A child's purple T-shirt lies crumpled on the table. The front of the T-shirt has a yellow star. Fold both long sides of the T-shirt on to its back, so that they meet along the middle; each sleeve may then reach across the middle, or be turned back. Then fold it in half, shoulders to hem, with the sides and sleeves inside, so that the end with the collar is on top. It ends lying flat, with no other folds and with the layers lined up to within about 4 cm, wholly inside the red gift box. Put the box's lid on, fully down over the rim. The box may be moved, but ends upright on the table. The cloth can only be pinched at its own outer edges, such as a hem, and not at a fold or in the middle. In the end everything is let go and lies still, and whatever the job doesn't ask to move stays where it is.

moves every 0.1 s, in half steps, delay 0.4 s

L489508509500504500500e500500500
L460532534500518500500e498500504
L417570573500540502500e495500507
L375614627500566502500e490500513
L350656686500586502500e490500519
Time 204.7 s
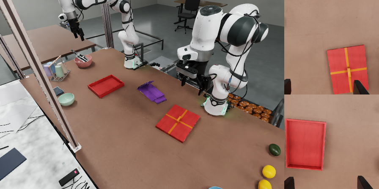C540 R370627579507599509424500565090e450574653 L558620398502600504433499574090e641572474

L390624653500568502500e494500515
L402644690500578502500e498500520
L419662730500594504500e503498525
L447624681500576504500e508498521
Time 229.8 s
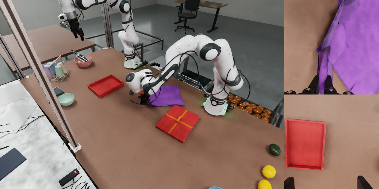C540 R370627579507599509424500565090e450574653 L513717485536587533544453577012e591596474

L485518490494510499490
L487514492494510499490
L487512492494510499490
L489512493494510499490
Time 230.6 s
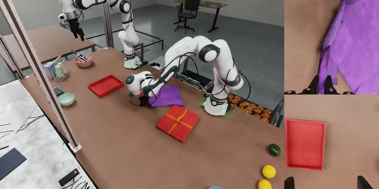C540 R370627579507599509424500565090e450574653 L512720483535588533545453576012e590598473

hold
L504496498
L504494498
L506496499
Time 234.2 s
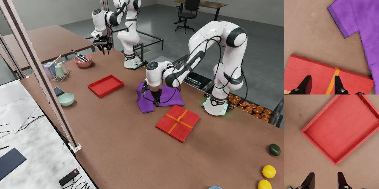C540 R422660582502599510400502496037e473573681 L530699457515598515528481594037e622576475

R577538513490470497500 L542470446489478511500
R587544514490466497500 L548466435486476513500
R571532512492474497500 L538472450489480511500
R575534515492474497500 L540470448489480511500
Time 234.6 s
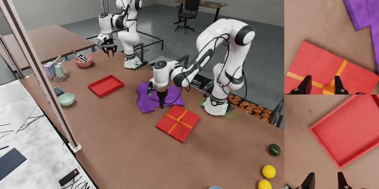C540 R431666582501599510402502482037e474574684 L537695449511599512518486597037e631574475

R577536513492472497500 L542468446489478511500
R587544512491466495500 L547466437487476511500
R569534512492474497500 L534472451491482511500
R571534514492474497500 L529474459491484511500
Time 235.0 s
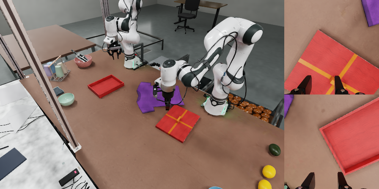C540 R440672583500600509405503470037e475575687 L543691441508599508510491599037e639572475

R573536514493472495500 L524476465491486509500
R585542514491466495500 L524478463491484509500
R567532514493474495500 L518482470491488507500
R569532514492474497500 L508486479493492507500
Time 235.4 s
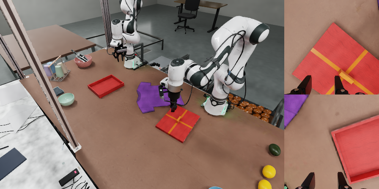C540 R451678583499600509410503456037e474575690 L550687433504600504499496600037e647572476

R571534514492472497500 L501490490495496506500
R583540513493466495500 L495494493495496506500
R565532513493474495500 L495494493495498506500
R567534514493474495500 L493494493495498506500
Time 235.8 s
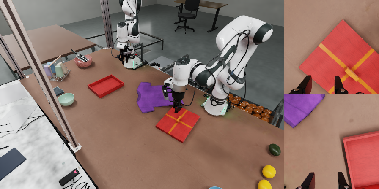C540 R460684584499600508416503445037e474575691 L554685429503600502494498600037e651572477

R571538512494472495500 L496494496
R581546511494466495500 L498496498
R565536509496474496500
R568542508496474496500
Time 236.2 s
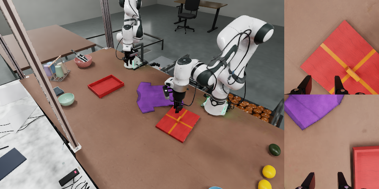C540 R470689585498600506425503434037e473575691 L554685428502600501493499600037e652572477

R572546506499472494500
R584554506499466494500
R568544506499474494500
R570546506498474496500
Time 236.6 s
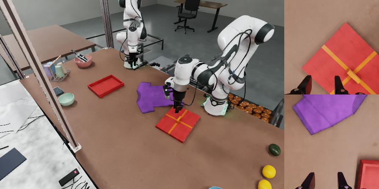C540 R480695586497600503435501424037e472575690 L554684428500600500492500600037e653572478

R574548506499472494500
R584554507499466494500
R567544510501474494500
R567546510500474496500
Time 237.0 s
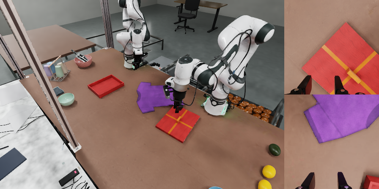C540 R489700586498600502445500416037e471574687 L554684428500600500492500600037e653572478

R564542507500474496500
R566540505500474496500
R562536505500476496500
R550528502500482496500
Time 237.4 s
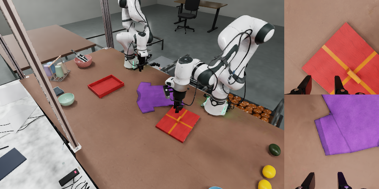C540 R499706587498600501457500410037e471573681 L554684428500600500492500600037e653572478

R542522499500484496500
R537518496500486496500
R535514496500486496500
R532514498500488498500
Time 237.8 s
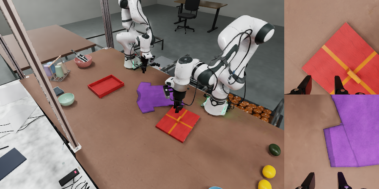C540 R506712588498600500468499405037e472572675 L554684428500600500493500600037e653572478

R530512497500488498500
R528512497500488498500
R527512497500488498500
R523510497500490500500
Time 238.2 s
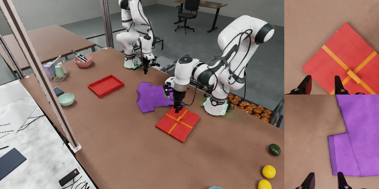C540 R511714589500600500473500404037e473572671 L554684428500600500492500600037e653572478

R519508496500492500500
R513506495500492500500
R509504495500494500500
R507502495
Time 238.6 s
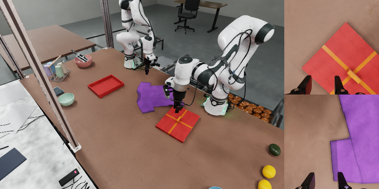C540 R513716589500600500476500403037e474572669 L554684428500600500492500600037e653572478

R507502495
R507502495
R504502496
hold
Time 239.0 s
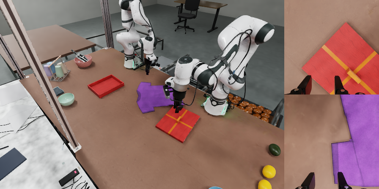C540 R515716589500600500477501403037e474572667 L554684428500600500492500600037e653572478

hold
hold
hold
hold
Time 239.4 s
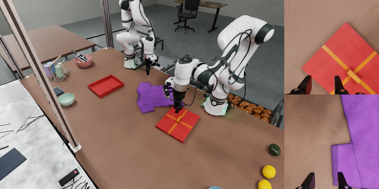C540 R516717588500600500479500402037e474572666 L554684428500600500492500600037e653572478

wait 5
R496520500
R492542499
R488568499500498500500
R484586500
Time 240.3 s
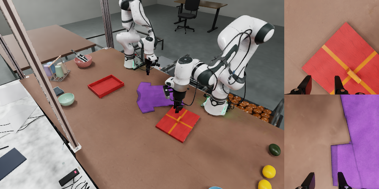C540 R516717588500600500479500402037e474572666 L554684428500600500492500600037e653572478

R482588502
R486568502502506500500
R488556503502506500500
R490544501
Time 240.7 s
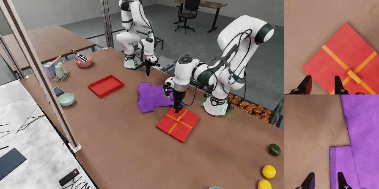C540 R515721587500600499482499402037e475573661 L554684428500600500492500600037e653572478

R492536499
R494532499500506500500
R494528499500506500500
R496522498500506498500
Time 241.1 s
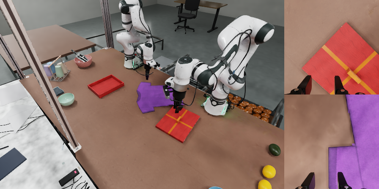C540 R514731588500600500484500401037e476575649 L554684428500600500492500600037e653572478

R498520498500506498500
R498520498500506498500
R498522498500508500500
R500520498502508500500
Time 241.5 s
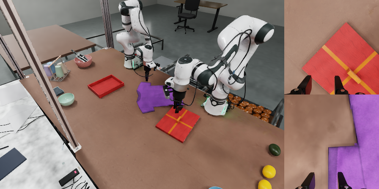C540 R513736588500600500484500401037e476576643 L554684428500600500492500600037e653572478

R502514498502508500500
R504508498500506498500
R504504498500506498500
hold
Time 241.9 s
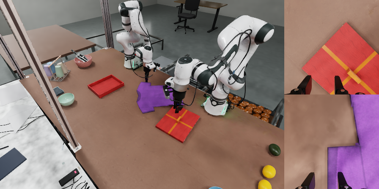C540 R512738588500600500484500401037e476577641 L554684428500600500492500600037e653572478

hold
hold
hold
hold
